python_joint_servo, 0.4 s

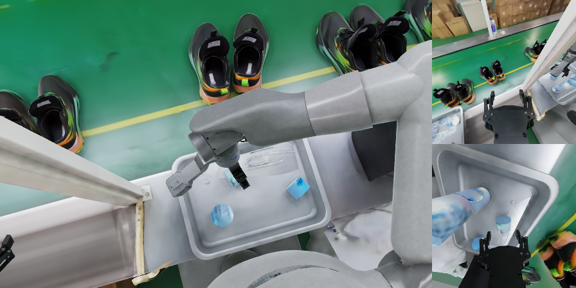R joints 107 14 -116 -103 50 59 56, 290 -30 78, -14 -14 -98, 95 27 -18, 70. L joints 69 47 -106 -123 -55 58 -63, 262 422 340, 76 -30 -58, -38 -92 -3, 70. Camera 180 50 942, 21 -6 -98, -29 -96 0
right.servo_j([1.872, 0.238, -2.029, -1.800, 0.881, 1.027, 0.978])
right.gripper.move(0.070)
left.servo_j([1.201, 0.820, -1.851, -2.142, -0.962, 1.016, -1.106])
left.gripper.move(0.070)

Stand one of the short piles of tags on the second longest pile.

right.servo_j([1.838, 0.228, -2.032, -1.792, 0.878, 1.033, 0.949])
